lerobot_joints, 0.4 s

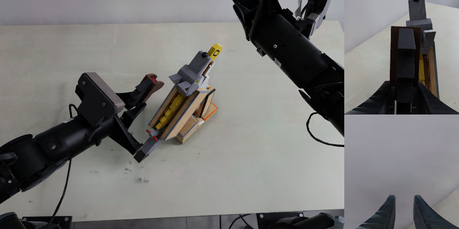R joints 18 73 -56 -48 -13 117, 387 -142 399, 89 45 -6, 11 -34 -94, 18. L joints -45 63 -39 17 8 -10, 246 61 274, 67 -60 -44, -72 -68 -15, 27. Camera 4 0 717, 44 -3 -90, -2 -100 2
{"right_j1.pos": 18.0, "right_j2.pos": 73.3, "right_j3.pos": -55.6, "right_j4.pos": -48.2, "right_j5.pos": -12.6, "right_j6.pos": 116.7, "right_grip.pos": 18, "left_j1.pos": -45.3, "left_j2.pos": 63.4, "left_j3.pos": -38.5, "left_j4.pos": 17.0, "left_j5.pos": 7.9, "left_j6.pos": -9.8, "left_grip.pos": 27}

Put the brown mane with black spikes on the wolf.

{"right_j1.pos": 17.2, "right_j2.pos": 70.9, "right_j3.pos": -49.7, "right_j4.pos": -56.6, "right_j5.pos": -22.6, "right_j6.pos": 113.7, "right_grip.pos": 17, "left_j1.pos": -49.9, "left_j2.pos": 67.1, "left_j3.pos": -35.0, "left_j4.pos": 6.1, "left_j5.pos": 3.5, "left_j6.pos": -8.6, "left_grip.pos": 0}
